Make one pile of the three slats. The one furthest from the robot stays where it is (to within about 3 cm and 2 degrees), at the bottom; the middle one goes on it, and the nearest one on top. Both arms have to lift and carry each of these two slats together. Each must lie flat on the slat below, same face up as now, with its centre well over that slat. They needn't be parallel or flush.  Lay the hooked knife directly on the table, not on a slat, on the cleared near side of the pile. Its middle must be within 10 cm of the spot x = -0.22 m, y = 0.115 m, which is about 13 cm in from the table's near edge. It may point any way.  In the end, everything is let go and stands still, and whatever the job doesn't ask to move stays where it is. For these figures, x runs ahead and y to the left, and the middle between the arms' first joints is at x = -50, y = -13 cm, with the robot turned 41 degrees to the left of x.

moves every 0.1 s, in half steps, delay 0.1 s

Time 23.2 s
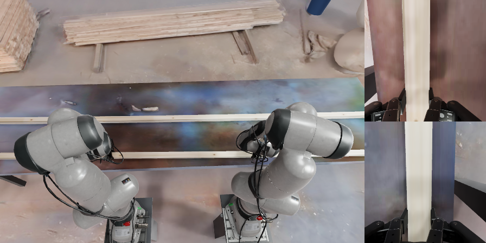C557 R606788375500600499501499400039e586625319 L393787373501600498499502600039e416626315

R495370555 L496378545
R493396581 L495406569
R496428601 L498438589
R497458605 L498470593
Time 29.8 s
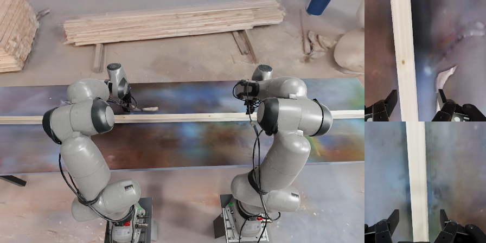C557 R601765441501600501498501400070e587634340 L414766448499600502503498600070e414640343

R513468446499490502500 L570520555495486496500
R515470442499490502500 L570522555494486498500
R516474442499490502500 L566524554494488498500
R516478444499490502500 L555526549494488498500
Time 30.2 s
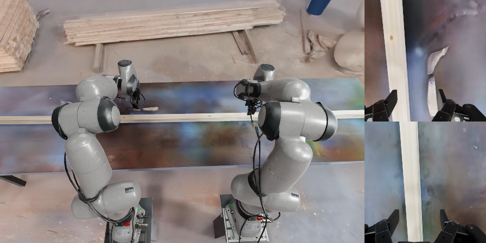C557 R601759436501600501498501400070e586630334 L428766454500600502501498600070e418643347

R516484451499490502500 L541526545494488500500
R517492463499490502500 L515526534496488501500
R516494467499492502500 L502534528496488501500
R516496471499492502500 L491540523495490503500
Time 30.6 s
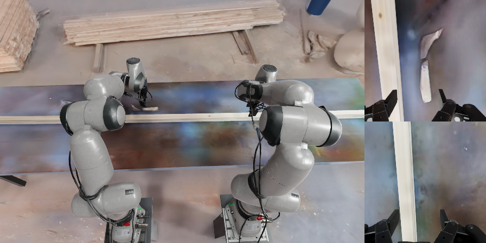C557 R601756431501600501498501400070e584628329 L438767458501600502501498600070e421646351

R516498473499490502500 L488542520495490503500
R518498474499490502500 L490542520495490503500
R517498476499490502500 L490540520497490503500
R517498476499490502500 L490538520498490501500
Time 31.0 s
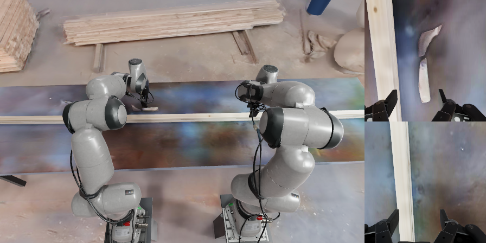C557 R601754429501600501498501400070e584627326 L439770459501600501501499600070e421648353

R517498478499490502500 L490536520498488501500
R517498478499492502500 L488536521498488501500
R516500480499492502500 L486534521499490502500
R517502484499492502500 L484528520499490502500
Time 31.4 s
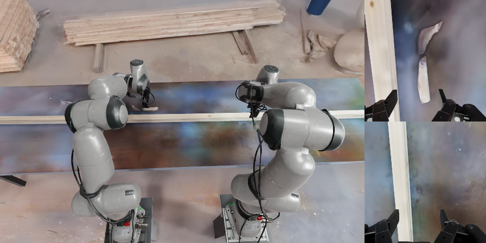C557 R601753427501600501498501400070e584626325 L440773459501600500500500600070e422650354

R516504486499490502500 L482524518499490502500
R516506488499490502500 L482522518499490502500
R518506488499490502500 L480520517499490502500
R518506488499490502500 L480522517499490502500
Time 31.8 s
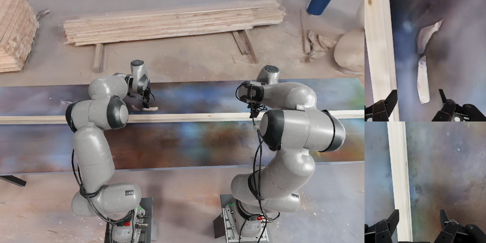C557 R601753426501600501498501400070e583626324 L441773460501600500500500600070e422651355

R515506490499492502500 L484520514499492502500
R510504495500494500500 L490516512499494502500
R502502499 L496508507
hold
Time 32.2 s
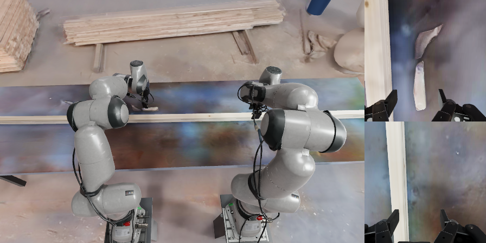C557 R604754425500600500501500400070e584626324 L438776462500600500496500600070e421653357

L502496499
L501494496
L499494496
L498496493
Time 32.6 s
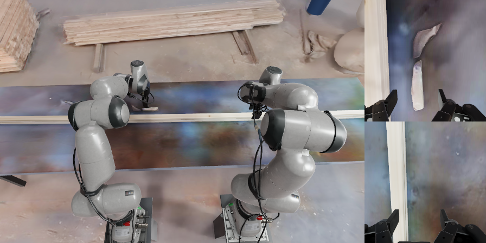C557 R604754425500600500502500400070e584626324 L439777462500600500496500600070e421654358

L498496493
L498496493
L498496493
L498496493
L498496493
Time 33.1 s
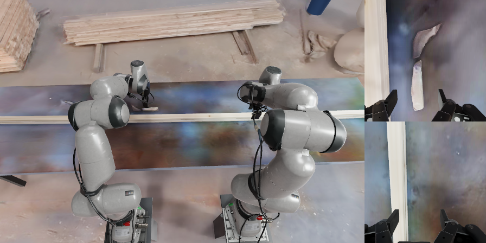C557 R603754425500600500503500400070e584626324 L439777463500600500496500600070e422654358

L498496493
L498496493
L496518491498502499477
L495540490498502499477
L495556490500502500481
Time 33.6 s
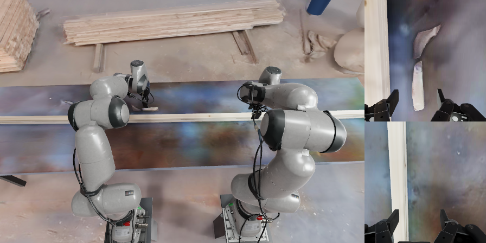C557 R603754425500600501503501400070e584626324 L438777462500600500496500600061e421654358

L498564499501502498491
L502564507
L506554514
L508548517
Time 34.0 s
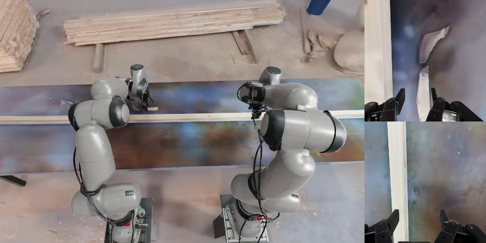C557 R603754425500600501503501400070e584626324 L437782459499600498496502600047e421655358

L507540519505502497500
L507538521504502499500
L507536521504502499500
L507536521505502497500
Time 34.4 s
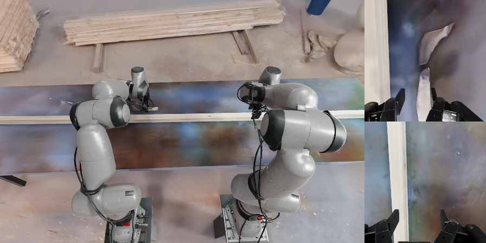C557 R603754425500600501502501400070e584626324 L437787458499600497496503600047e421657360

L507538521505502497500
L506534523505502497500
L506530523
L506524523505502497500
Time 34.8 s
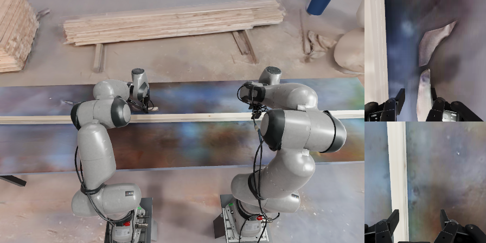C557 R603754425500600501502501400070e584626324 L437789458499600497496503600047e421658361

L508520523505502497500
L506518523505502497500
L506516523
L507516521
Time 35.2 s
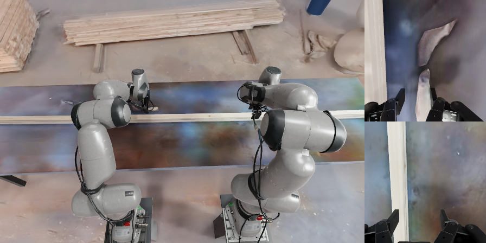C557 R603754425500600501502501400070e584626324 L437790459500600498496502600047e421659361

L504514516
L501508511
L501502504
hold
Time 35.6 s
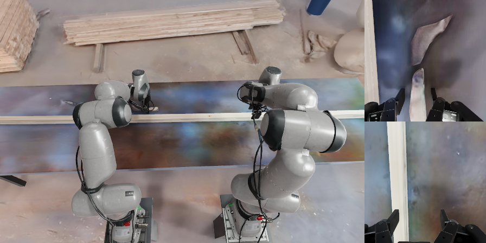C557 R603754425500600501502501400070e584626324 L438793461501600499497501600047e421661362

L501494498
L499496498
L499496496
L499496496
L500496494
L500496494
L500496494
L500496494
L500496494500500500460
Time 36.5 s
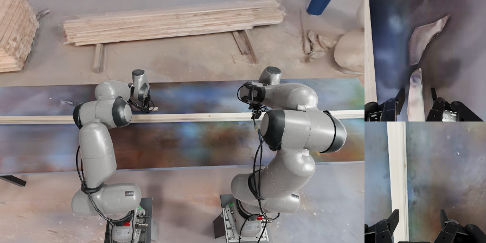C557 R603754425500600501502501400070e584626324 L438793462501600500497500600047e421661363

L500496494500500500460
L500496494500500500460
L500498494500500500467
L499498496500500500476
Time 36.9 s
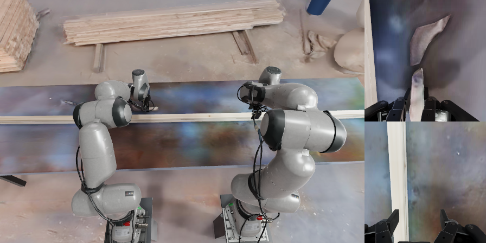C557 R603754425500600501502501400070e584626324 L438792461501600500497500600025e421661363

L499498498500500500476
L500498500500498500476
hold
hold
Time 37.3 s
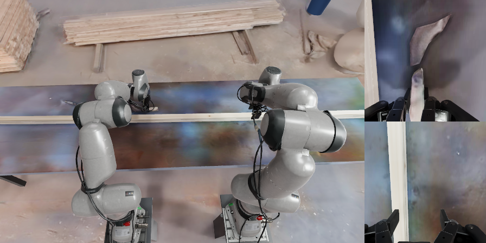C557 R603754425500600500502500400070e584626324 L438792461500600500497501600024e421660362

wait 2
L502478501
L502458501
L503420497
L505390489
L526378462
L547376437
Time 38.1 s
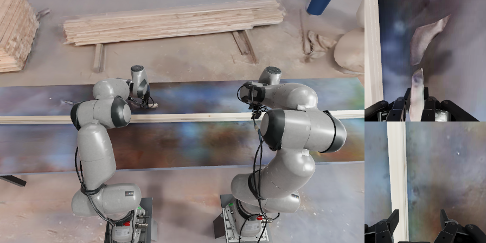C557 R603754425500600500502500400070e584626324 L438782462501600501496499600024e422656359

L563414416496504501490
L569448405496504501490
L569478403496504501490
L548496426
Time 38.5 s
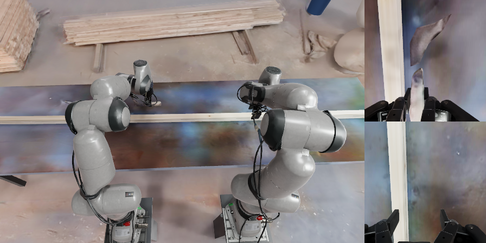C557 R603754425500600500502500400070e584626324 L446769453500600501499499600024e425645350

L548500435
L551500438501500498490
L561498432502502499490
L550496448
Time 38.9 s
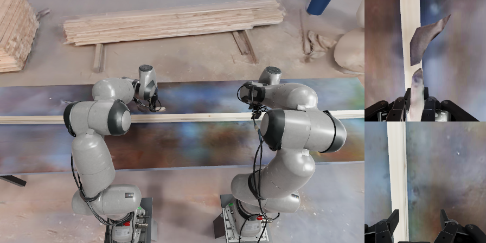C557 R603754425500600500502500400070e584626324 L454769443500600499501501600024e428640345

L553492445
L556492443502502499490
L564492435
L554492451
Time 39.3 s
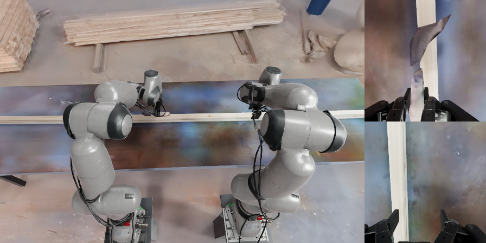C557 R603754425500600500502500400070e584626324 L461769434500600499503501600024e430637340

L557492448502502499490
L557490446
L566492438502502499490
L553492453
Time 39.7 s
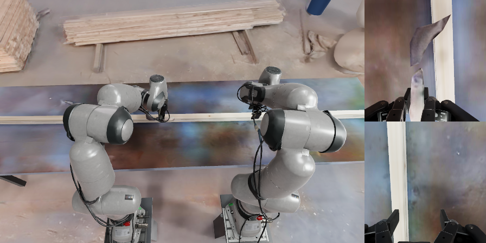C557 R603754425500600500502500400070e584626324 L469769425500600498505502600024e433634336

L558490450504502499490
L559490448
L568490438502502499490
L555490451
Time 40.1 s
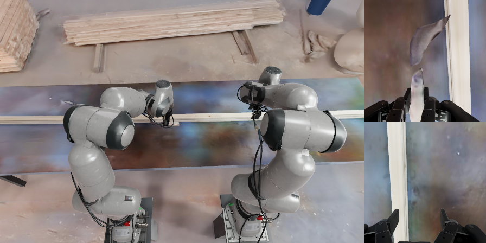C557 R603754425500600501502500400070e584626324 L476769416500600498507502600024e435632331

L560488451502502499490
L560488449504502499490
L569490441504504499490
L559490454
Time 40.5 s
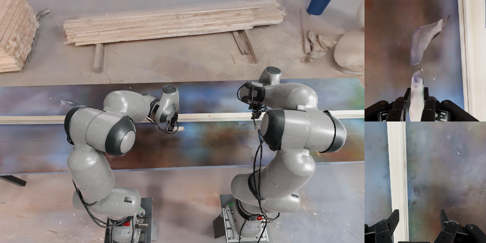C557 R603754425500600501502501400070e584626324 L484769407499600498509502600024e437630327

L562490451
L562490449503502497490
L571490441
L559490454
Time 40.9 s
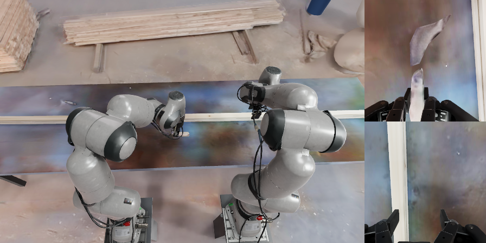C557 R603754425500600501502501400070e584626324 L492770399499600498511502599024e439629324

L558504456502502499490
L558518456
L564534452
L557556460
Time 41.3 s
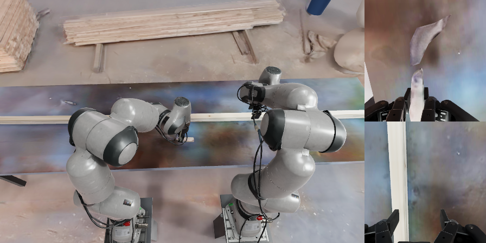C557 R603754425500600501502501400070e584626324 L498771390499600498513502599024e441629322

L548570476
L540576493
L532566505
L528558512
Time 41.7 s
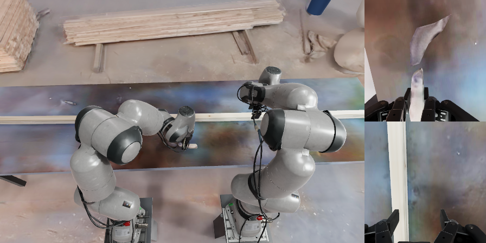C557 R603754425500600501502501400070e584626324 L502779384499600499513501599024e443630325

L525548515
L526540518
L528534518
L530528519
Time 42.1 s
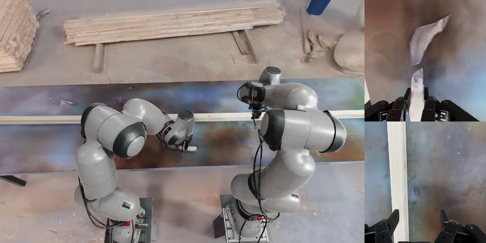C557 R603754425500600501502501400070e584626324 L502786383499600498513502599024e445633330

L530526519
L530526519
L528524518
L528522518
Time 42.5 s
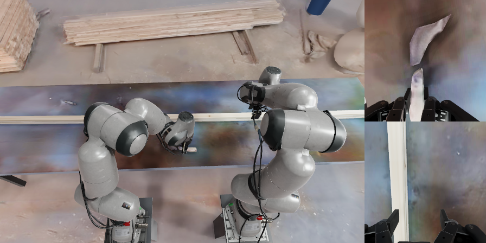C557 R603754425500600501502501400070e584626324 L502789383499600498513502599024e446635332

L528518518
L528516518
L528512518
L528510518
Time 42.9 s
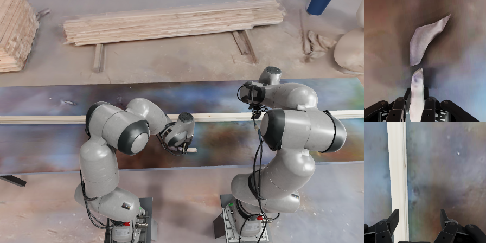C557 R603754425500600501502501400070e584626324 L502790383499600498513502599024e447636333

L526510518
L526508518
L523508515
L518508511
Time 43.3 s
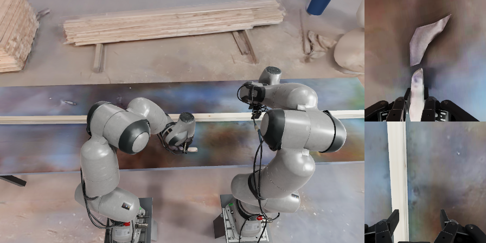C557 R603754425500600501502501400070e584626324 L504791385499600499513501599024e447636334

L509506507
L503502503
hold
L496496499
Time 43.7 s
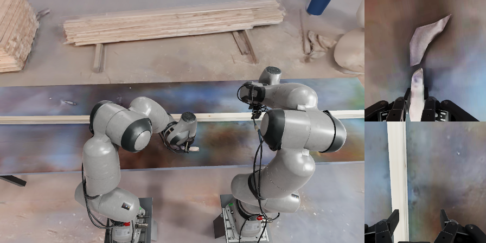C557 R603754425500600501502501400070e584626324 L506792386500600499513501599024e448638336

L497496497
L495496496
L495496496
L495496496
L495496496
L495496496
L495496496
L497496497500502500534
L496494499502502501534
L496494499502502501534
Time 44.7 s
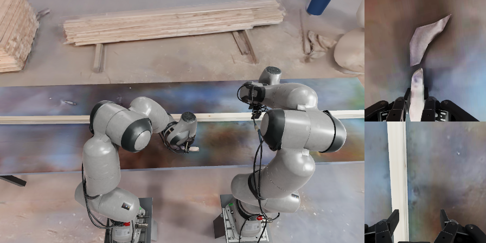C557 R603754425500600501502501400070e584626324 L506792386500600499513501599029e448638336

L496492499500502500524
L498466499500500500515
L500442500500500500505
L499404498
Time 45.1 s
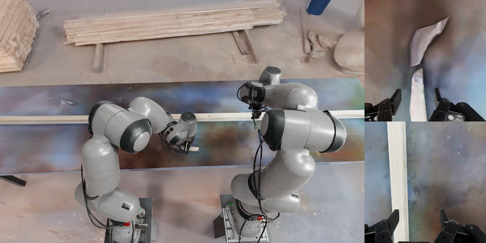C557 R603754425500600501502501400070e584626324 L506790386500600501513499599058e447636334

L496374493
L494360492
L490358491
L491400489
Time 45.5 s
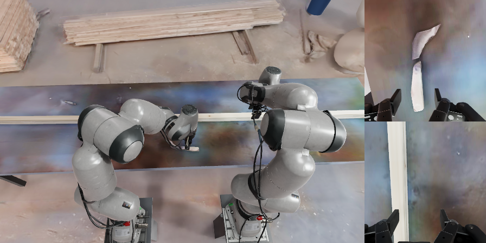C557 R603754425500600501502501400070e584626324 L507774387500600501511499599058e444630324

L491444487496504499500
L494482486494504498500
L498504487492504498500
L501508490492504498500
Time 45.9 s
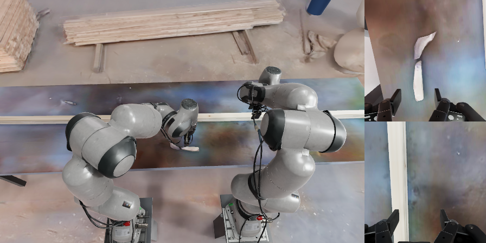C557 R603754425500600501502501400070e584626324 L505763387500600503511497599058e441626314

L506506493492504498500
L507504496494504498500
L507502498
L508502500
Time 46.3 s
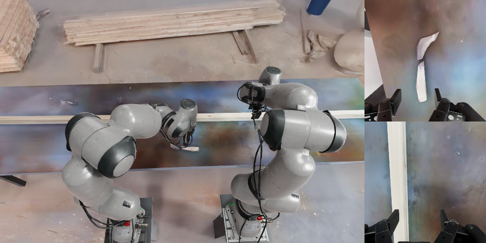C557 R603754425500600501502501400070e584626324 L505764385500600501513499599058e441626314

L508502502
L507502504
L505502505
L503502503
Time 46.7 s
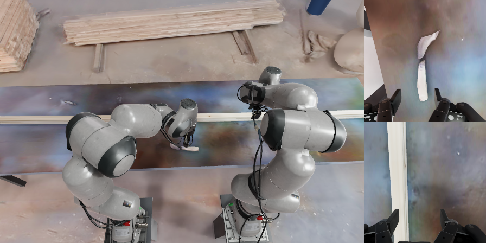C557 R603754425500600501502501400070e584626324 L505764385500600500514500599058e441626315

hold
hold
hold
hold
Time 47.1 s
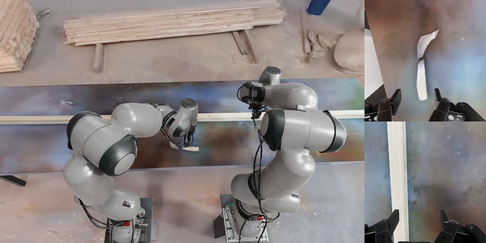C557 R603754425500600501502501400070e584626324 L506764386501600500514500599058e441626316

hold
hold
hold
hold
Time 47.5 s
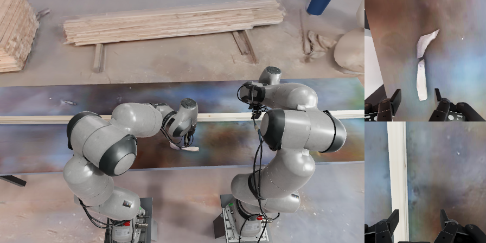C557 R603754425500600501502501400070e584626324 L506764386501600500514500599058e441626316

hold
hold
hold
hold
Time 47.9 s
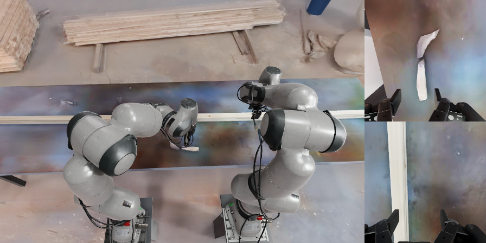C557 R603754425500600501502501400070e584626324 L506764386501600500514500599058e441626316

hold
hold
hold
hold
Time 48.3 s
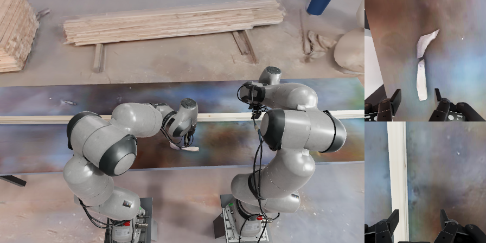C557 R603754425500600501502501400070e584626324 L506764386501600500514500599058e441626316

done
